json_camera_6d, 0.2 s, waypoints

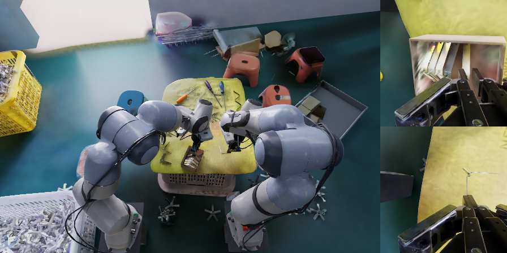R 217 137 1214, -22 72 66, -21 -70 69, 2. L 25 154 1245, -14 78 60, 34 -53 77, 14. Camera 1188, 0 -52 -85
{"right": {"position": [0.217, 0.137, 1.214], "rotation": [-0.952, -0.017, -0.305, -0.207, -0.698, 0.685], "gripper": 0.002}, "left": {"position": [0.025, 0.154, 1.245], "rotation": [-0.929, -0.315, 0.192, 0.341, -0.534, 0.774], "gripper": 0.014}}

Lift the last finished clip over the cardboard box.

{"right": {"position": [0.211, 0.110, 1.193], "rotation": [-0.902, -0.164, -0.400, -0.243, -0.572, 0.783], "gripper": 0.000}, "left": {"position": [0.021, 0.157, 1.237], "rotation": [-0.930, -0.314, 0.190, 0.339, -0.535, 0.774], "gripper": 0.014}}
